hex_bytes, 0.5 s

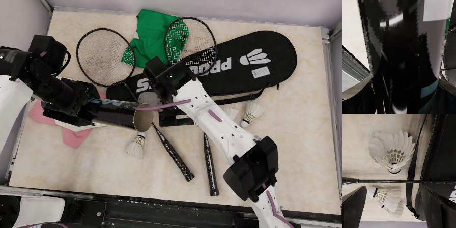R 45 692 199, 4 100 1, -8 -1 100, 78. L -225 598 166, 13 99 -4, 28 0 96, 62. Camera 776, -1 97 26, 100 1 0

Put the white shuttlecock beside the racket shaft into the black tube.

80B8037F67EE80B80019B800800800800800800C3D
